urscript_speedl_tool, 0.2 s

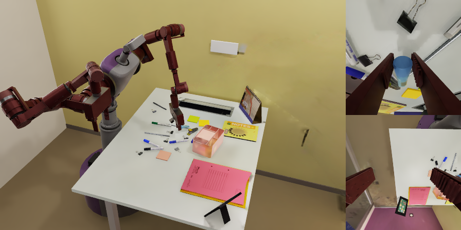R -344 862 1191, 0 100 1, 34 -1 94, 92. L 40 1238 1661, 13 99 5, -32 0 95, 27. Camera 1279, 0 56 83, 100 0 0

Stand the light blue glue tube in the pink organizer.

speedl(in_tool([0.000, 0.000, 0.000, 0.00, 0.00, 0.00]), a=5) # right
rq_move(0) # right
speedl(in_tool([-0.006, -0.001, -0.010, 0.00, 0.00, 0.00]), a=5) # left
rq_move(255) # left
